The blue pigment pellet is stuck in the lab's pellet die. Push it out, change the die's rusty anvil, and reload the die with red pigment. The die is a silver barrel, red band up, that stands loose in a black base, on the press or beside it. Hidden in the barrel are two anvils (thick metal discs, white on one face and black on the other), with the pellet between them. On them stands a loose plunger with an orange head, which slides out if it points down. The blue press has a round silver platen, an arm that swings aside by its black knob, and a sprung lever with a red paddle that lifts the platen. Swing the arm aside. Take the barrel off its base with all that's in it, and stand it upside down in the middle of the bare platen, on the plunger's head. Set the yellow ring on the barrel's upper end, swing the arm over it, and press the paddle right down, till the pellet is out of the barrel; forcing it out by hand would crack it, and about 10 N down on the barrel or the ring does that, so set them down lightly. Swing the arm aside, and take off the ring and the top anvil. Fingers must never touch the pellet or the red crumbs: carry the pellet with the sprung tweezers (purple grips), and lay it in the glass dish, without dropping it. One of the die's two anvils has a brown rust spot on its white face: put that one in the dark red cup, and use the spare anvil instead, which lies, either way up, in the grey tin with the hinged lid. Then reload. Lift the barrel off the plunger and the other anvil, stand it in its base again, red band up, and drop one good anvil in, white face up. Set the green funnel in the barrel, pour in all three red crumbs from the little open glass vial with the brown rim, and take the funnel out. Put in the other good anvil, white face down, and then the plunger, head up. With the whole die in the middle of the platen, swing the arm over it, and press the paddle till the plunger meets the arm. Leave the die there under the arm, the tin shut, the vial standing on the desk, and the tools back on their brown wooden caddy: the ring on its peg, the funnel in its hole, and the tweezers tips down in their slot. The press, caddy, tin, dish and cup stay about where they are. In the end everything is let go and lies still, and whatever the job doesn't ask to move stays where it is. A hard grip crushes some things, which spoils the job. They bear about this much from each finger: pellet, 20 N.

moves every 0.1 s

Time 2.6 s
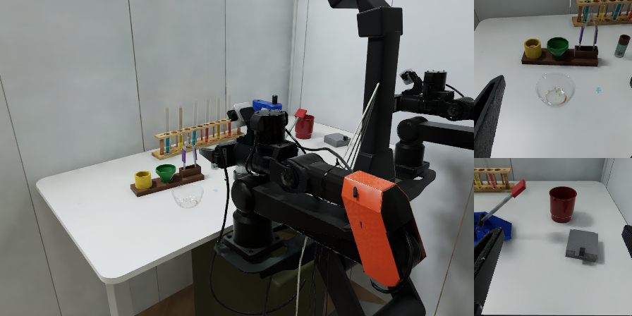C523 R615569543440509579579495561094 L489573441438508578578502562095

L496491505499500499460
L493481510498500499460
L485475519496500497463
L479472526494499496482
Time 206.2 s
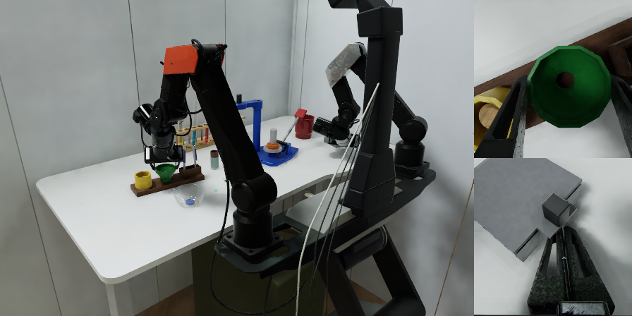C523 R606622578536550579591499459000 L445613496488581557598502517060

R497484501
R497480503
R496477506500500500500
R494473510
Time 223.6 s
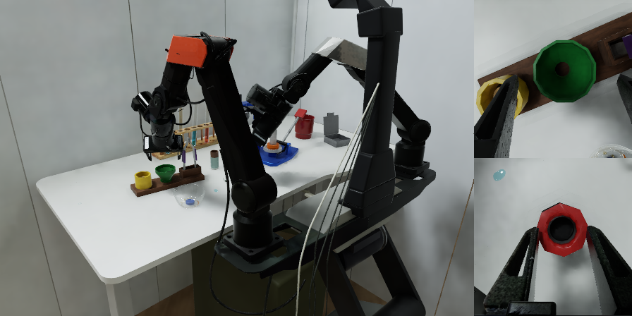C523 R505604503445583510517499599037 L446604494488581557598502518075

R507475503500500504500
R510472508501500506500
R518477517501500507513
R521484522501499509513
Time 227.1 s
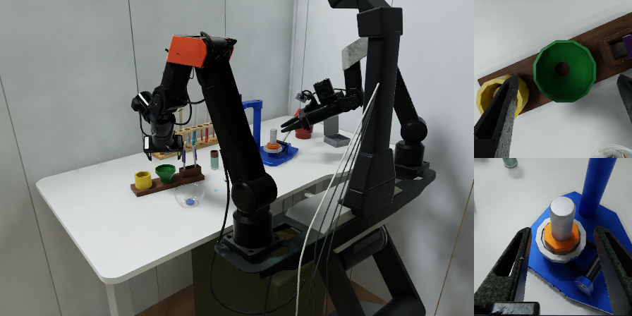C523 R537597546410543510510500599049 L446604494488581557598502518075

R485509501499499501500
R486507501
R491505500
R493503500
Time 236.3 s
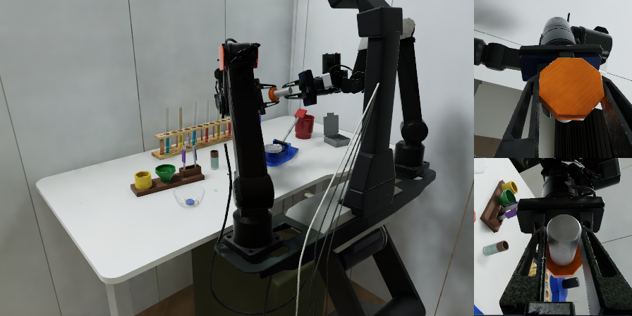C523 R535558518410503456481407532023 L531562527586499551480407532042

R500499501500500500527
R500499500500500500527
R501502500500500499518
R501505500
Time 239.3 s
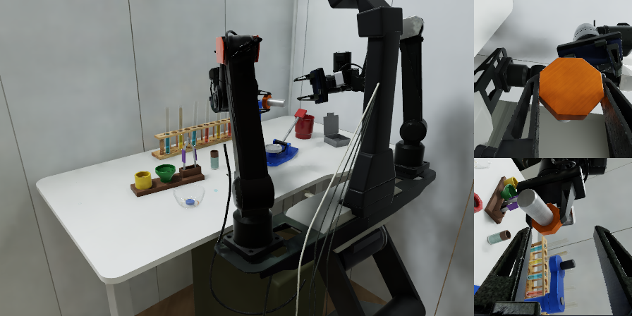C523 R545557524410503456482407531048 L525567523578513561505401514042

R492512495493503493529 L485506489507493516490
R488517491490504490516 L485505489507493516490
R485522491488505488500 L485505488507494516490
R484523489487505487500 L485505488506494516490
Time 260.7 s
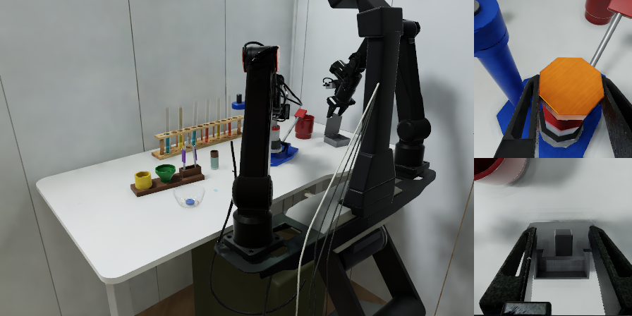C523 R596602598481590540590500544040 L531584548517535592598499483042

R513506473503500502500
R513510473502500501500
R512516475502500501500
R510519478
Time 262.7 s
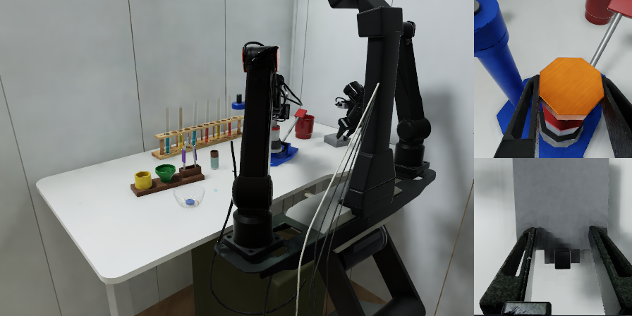C523 R603618584477584549590499544040 L531584548517535592598499483042

R502503496
R501503496
R501503496
R501503497
R502503497
R501503497
R501503497
R502494496499500500500 L500499500500499500520
R502486494 L500499500500499500520
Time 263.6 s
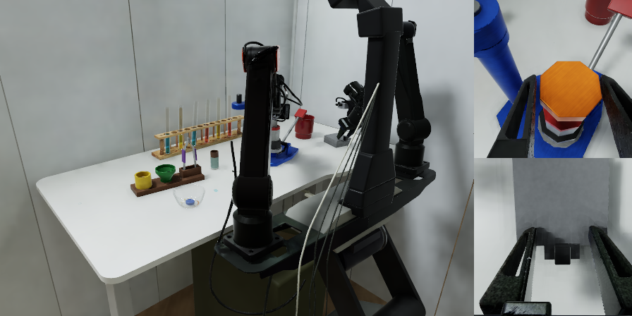C523 R604618582478586547590499544040 L531584549516535592598499483053

R496473491501497501500 L501500500500500500514
R487462494504493503500
R486468502506495504500
R480472503506494503460 L500498494
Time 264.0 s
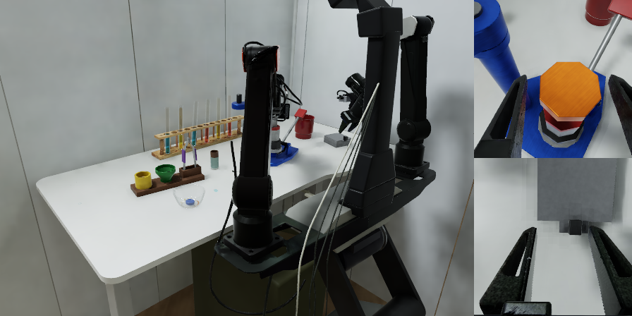C523 R602610577475586544587500549033 L531584548516535592599499483061

R474473497504490502460 L499494488
R472470499505490503475 L499492487
R470469500506491504495 L494487486500501500500
R467471498505490504500 L489484483498502501500
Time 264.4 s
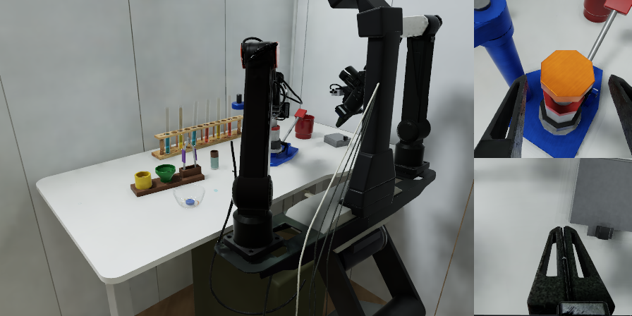C523 R593602574469586541580500560000 L530582543517536592598499482061

R467472497505490504500 L485483482498503501500
R461468496504489504500 L472476488497505502482
R455465493504487504500 L461472492495507503482
R454467495505486504500 L454469499497505502490
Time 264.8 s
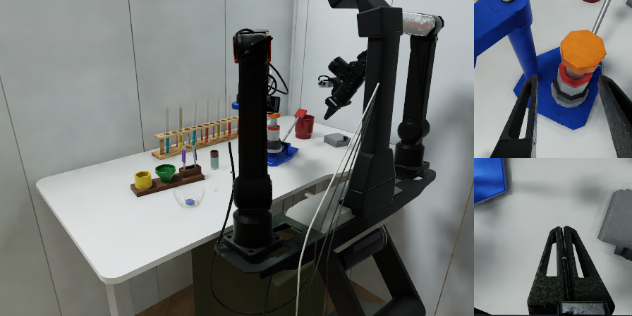C523 R579594570462585537570500572000 L522576538526544586596500471044

R458472497504487504500 L455469503499504501500
R463477498503489503500 L461477503498504502500
R465483502502490503500 L465484506497503502500
R467487505502491503500 L470489507497503501500
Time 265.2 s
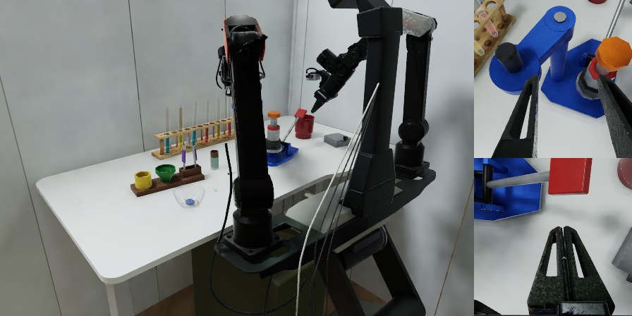C523 R567588569456584532559500581000 L509567539532547582593501463044

R471490506502492502500 L475493507498503500500
R476491505502493502500 L479497506498502500500
R482491504502496503500 L486500505498501501500
R486493506502497503500 L489500504498501501500
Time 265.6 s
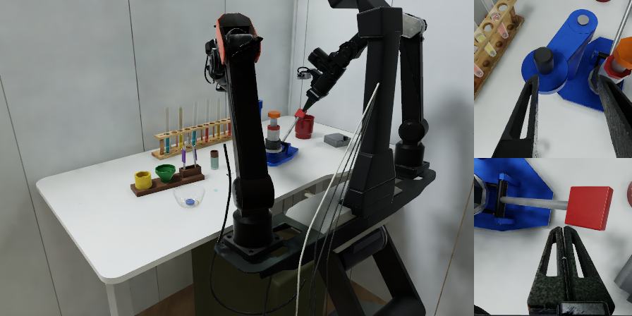C523 R560587570454584529553500585000 L503565541534548581592501461044

R487494506502497503500 L492500503498502500500
R488495507502497503500 L492499503
R488495507502497503500 L492500503499501500500
R489494508502498503500 L493500503
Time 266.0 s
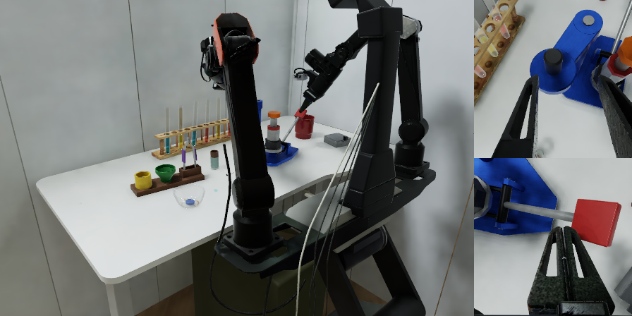C523 R557588570453584527549500587000 L501564542536549579591501459044

R489494508502498503500 L493500503499502500500
R489493508502498503500 L494500503
R492493506502499502500 L495501502
R495492505502499502500 L498502501
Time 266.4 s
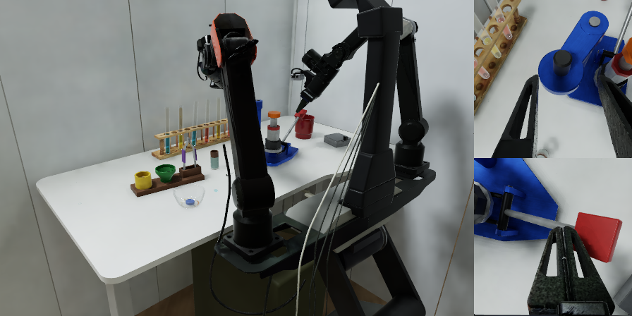C523 R555589572452584526547500588000 L498563543537550579590500457044

R496492504502499503500 L499502500
R496492504502500503500
R496492504502500503500
R496492504502500503500
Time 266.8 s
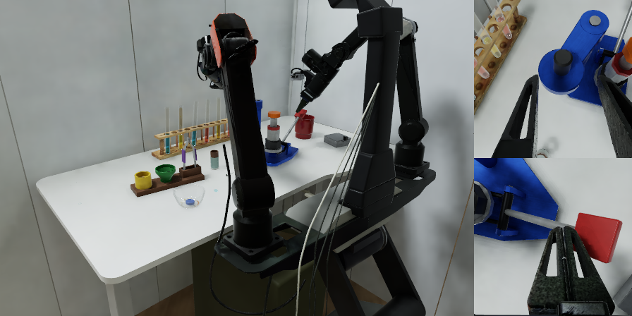C523 R555588572451584525547500588000 L498563543537550578590500457044

R497494503
R498496502
R499497501
R499497501
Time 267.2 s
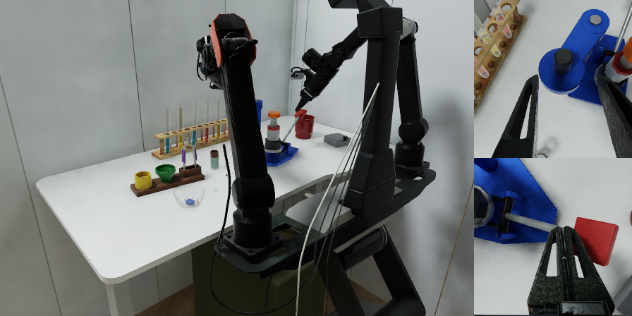C523 R554588572450583526547500588000 L498564543537550578590500457044

hold
hold
hold
hold
L503504504
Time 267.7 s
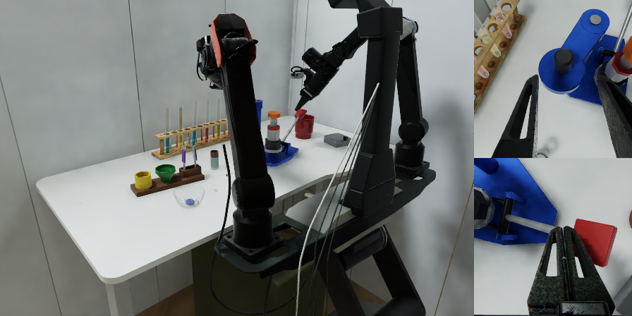C523 R554587573450582526547500588000 L498564543537550578590500457044

L506508509
L508515515
L510520518
L510520517
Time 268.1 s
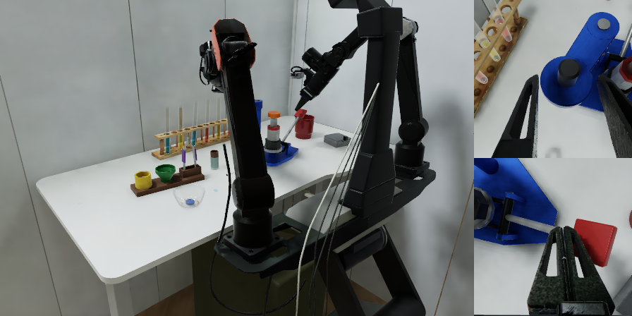C523 R554587573450582526547500588000 L500568548537550579590501457044

L509519514
L506512510
L505507507
L503503504500500500475
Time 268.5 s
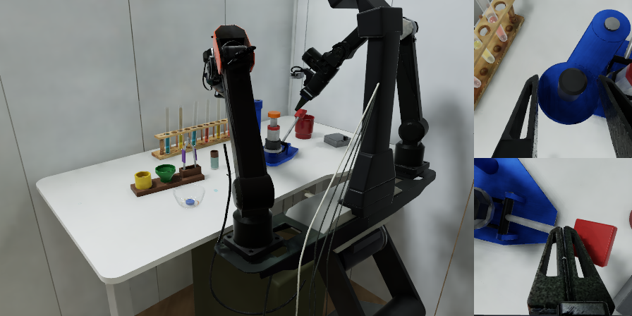C523 R554587573450582526547500588000 L502573551537551578590500457038

L502500502501500500475
L501499501501500500488
hold
hold
hold
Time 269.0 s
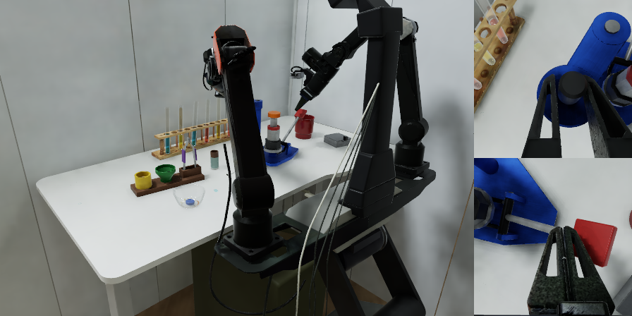C523 R554587573450582526547500588000 L502572552537550578590501457020

L505499495500496500500
L509499490500492500500
L517499482500488500500
L523496478500485500500
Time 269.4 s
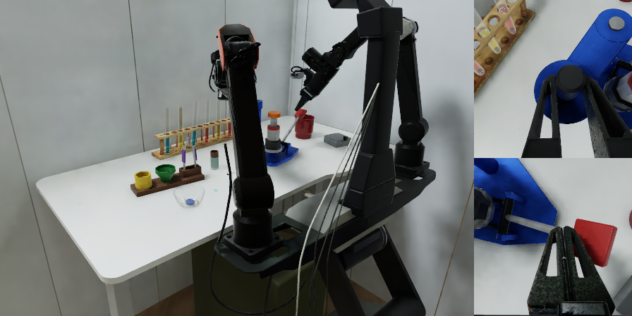C523 R554587573450582526547500588000 L503574549523550583596501473020

L530495479500485500500
L535495482501486500500
L538496488501487500500
L540499492500487499500
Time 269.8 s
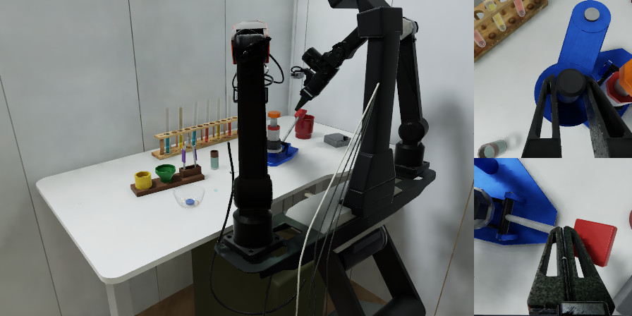C523 R554587573450582526547500588000 L511573544502551586600501497020

L540498499501487499500
L538498503501488500500
L529499504500494500500
L524501506500495500500
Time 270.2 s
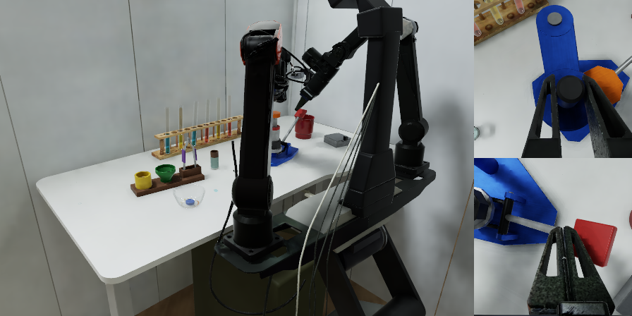C523 R554587573450582526547500588000 L522572544485550585599500517020

L518502507500492500500
L520502507499493500500
L518503507499495500500
L514503507499497500500
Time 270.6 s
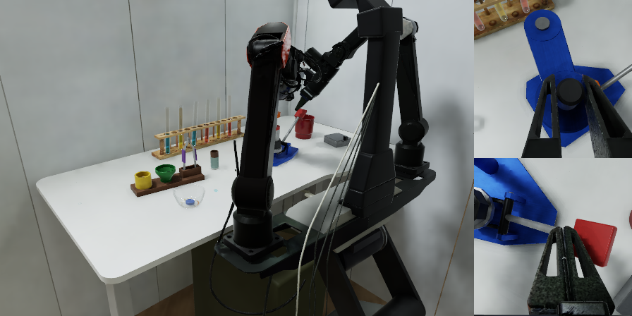C523 R554587573450582526547500588000 L527572546476550583596500528020

L511503506499497500500
L509503505500497500500
L509503506500498500500
L509503506499498500500
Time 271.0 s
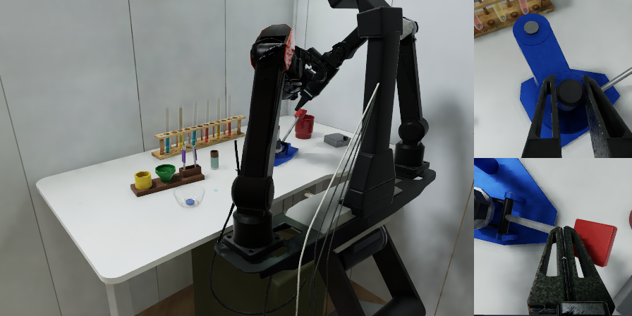C523 R554587573450582526547500588000 L529572549472549582595500532020

L507503505
L505503502
L503502500
L502502499
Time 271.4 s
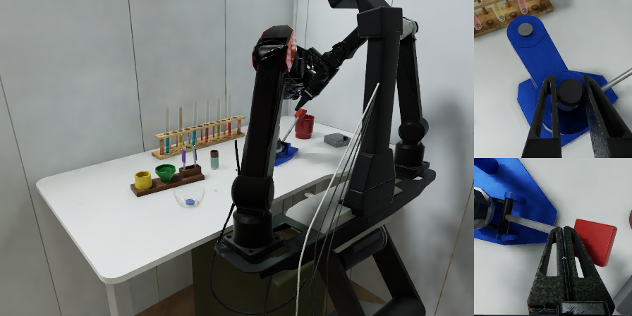C523 R554587573450582526547500588000 L530572550471550582594500533020

L502502500
L502502500
L502502499
L502502499
L502502500
hold
L502501500
L502501500
L502501500
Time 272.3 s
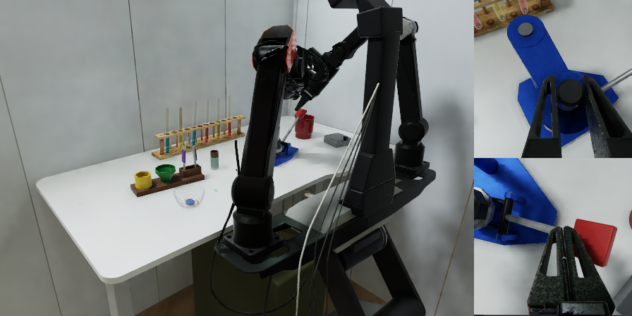C523 R554587573450582526547500588000 L530572550471550582594500534020

L501501500
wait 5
R503503502
R505505505
R507508507
R509512508
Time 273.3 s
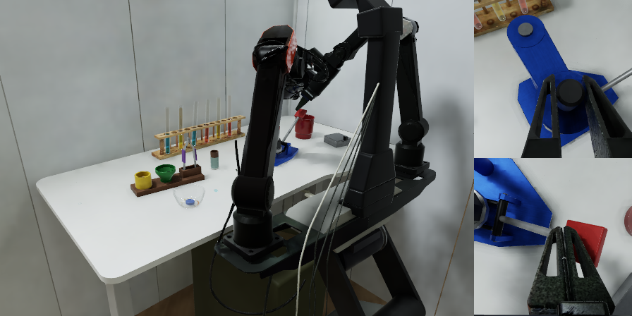C523 R555588575449581527546500589000 L530572550471550582594500533020

R509513508
R509515508
R508516506
R509516506
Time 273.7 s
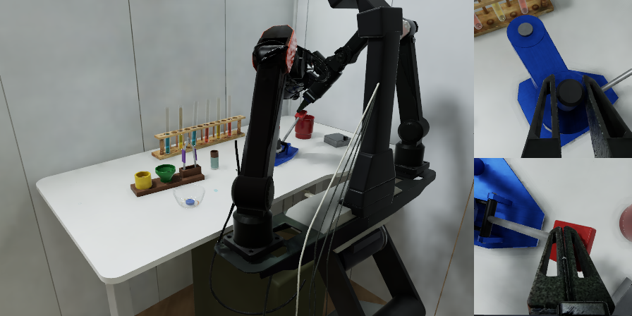C523 R557590578447580527546500589000 L530572550471550582594500533020

R509515505499501497500
R508514504499502497500
R508514503499502497500
R508515504499501497500
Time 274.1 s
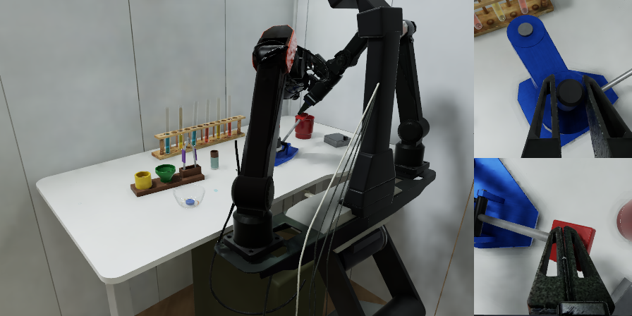C523 R558593579447580527546500589000 L530572550471550582594500533020

R508514503499501497500
R508513503499501498500
R507513503
R507513503499501497500
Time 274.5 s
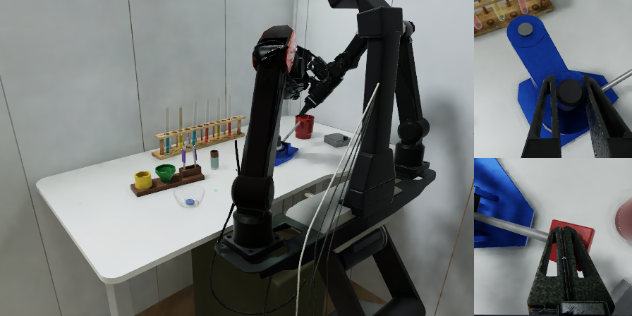C523 R559595580447580527545500589000 L530572550471550582594500533020

R506511501499502497500
R505508500499502497500
R506508500499501497500
R506508500499501497500
R505508500498502497500
R505508500498501497500
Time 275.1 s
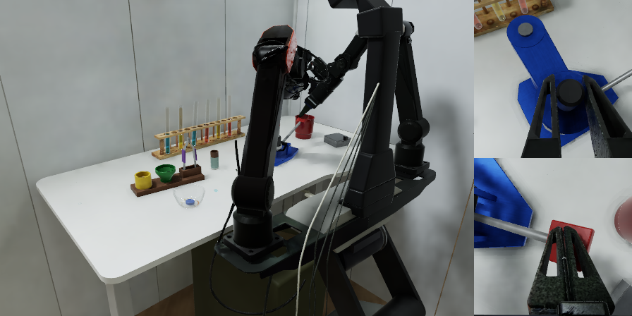C523 R559596581447580528545500589000 L530572550471550582594500533020

R505508500499501497500
R505507500
R505507500
R505507500
R502502498 L501501500500500500524
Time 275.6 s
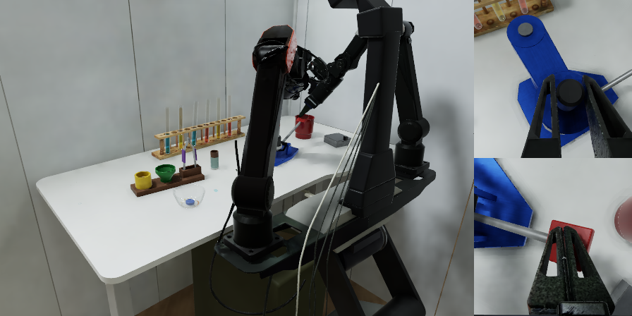C523 R559596581447580528546499589000 L531572550472550582595500533026

R500496496 L501500500500499500524
R496490492 L496498500501498501512
R493484489 L492495500501497501500
R490481488 L496488492
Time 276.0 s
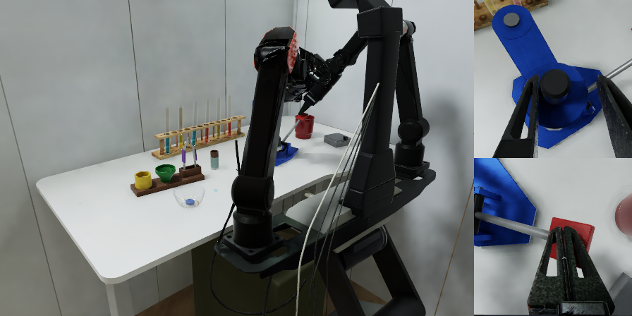C523 R558592579450582528548499588000 L532574549472551581595501532043

R489481487 L501481484
R491482486 L506474475
R493484487 L509474472
R493485490501498503500 L508478476
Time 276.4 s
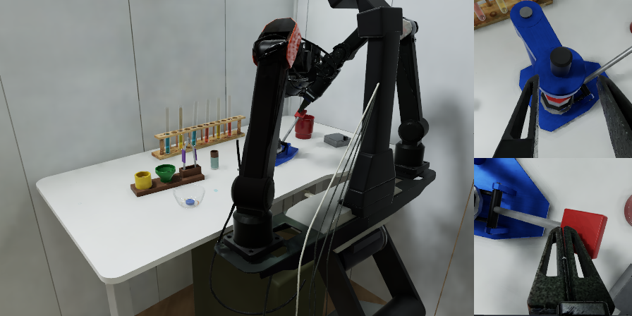C523 R557589574452584527548499588000 L534567541471551581594501533043

R498481492501499504540 L505483481
R504482491500499502540 L503488485
R506482490501499502538 L503491487
R503484492501499502519 L502492489
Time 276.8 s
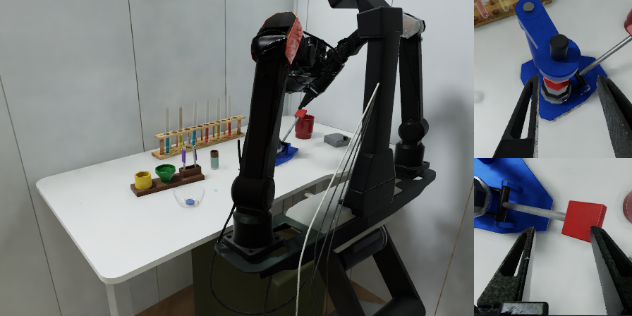C523 R559584571452583527548499588045 L536563536471550581594500533043

R503487494501499502507 L501495493
R503489495 L499497497
R502489496 L498499499
R503490497 L498500499
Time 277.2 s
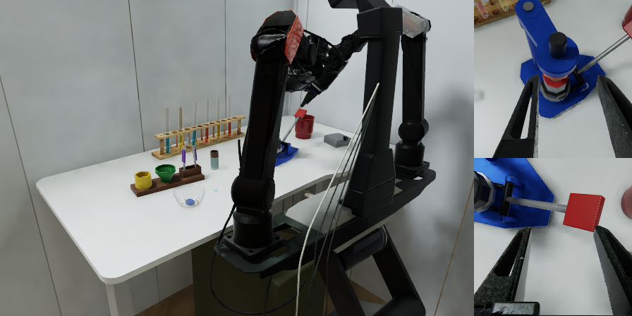C523 R561581570451583527547499588049 L536562535472550582594500533043

R503490497 L498500499
R502490496 L498500499
R501492497 L498499499
R499494498
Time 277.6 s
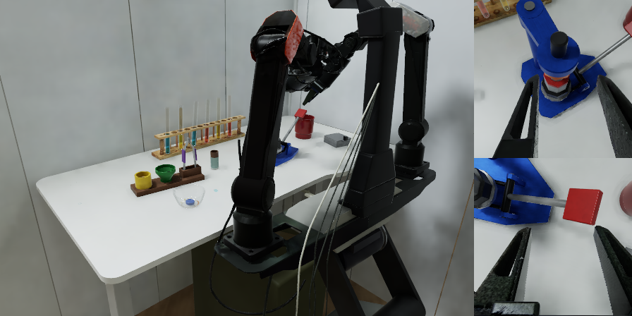C523 R562580569451583527548499588049 L536562535471550582594500533043

R498496499
R498496499
R498496499
R498496499
R498497499
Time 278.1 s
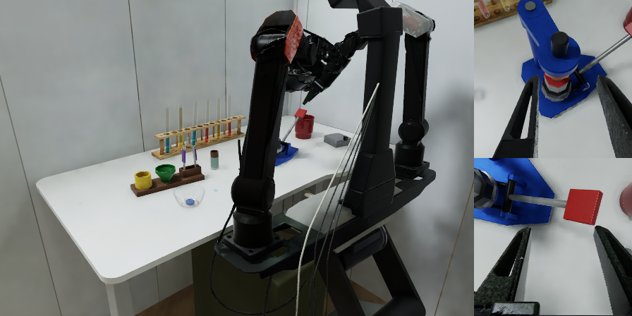C523 R562579569451583527547499588049 L536562535471550582594500533043

R499499499
hold
hold
hold
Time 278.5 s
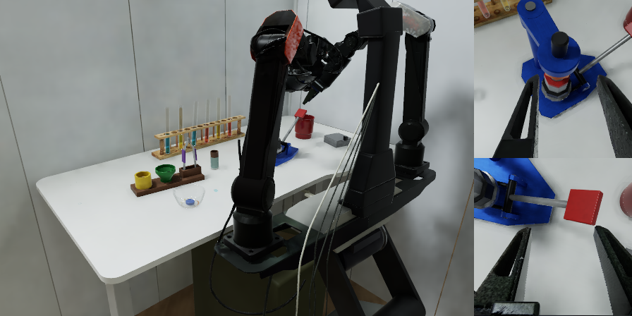C523 R562579569450582527547499588049 L536562535471550582594500533043

hold
hold
hold
hold
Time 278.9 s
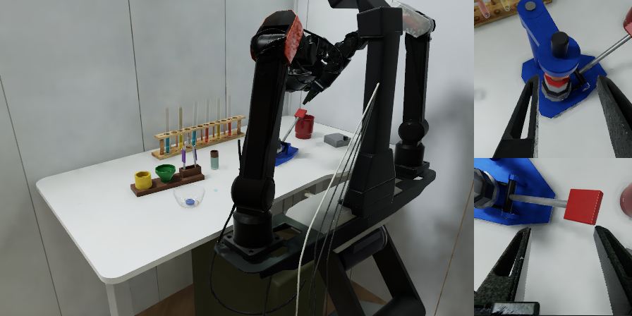C523 R562579569450582527547499588049 L536562535471550582594500533043

hold
hold
hold
hold
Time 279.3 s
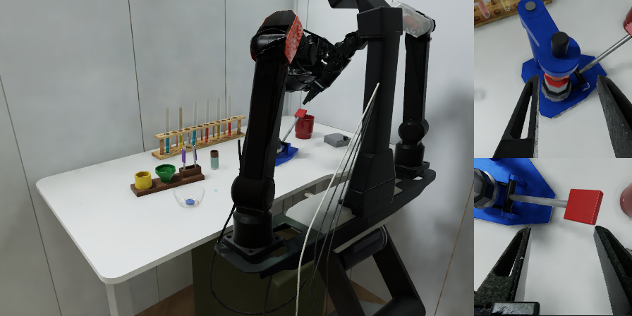C523 R562579569450582527547499588049 L536562535471550582594500533043

done
